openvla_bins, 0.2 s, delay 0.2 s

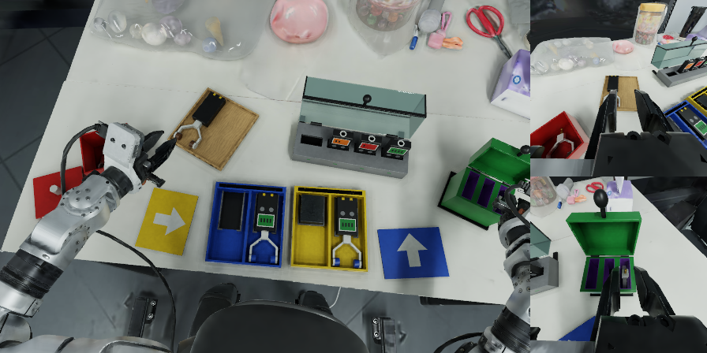R 438 41 611, 40 -48 78, 87 46 -17, 19. L -173 -66 603, 47 -64 61, 87 47 -18, 23. Camera 692, 0 -35 -94

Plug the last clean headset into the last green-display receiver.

129 129 136 127 127 128 54 128 128 128 128 128 128 72
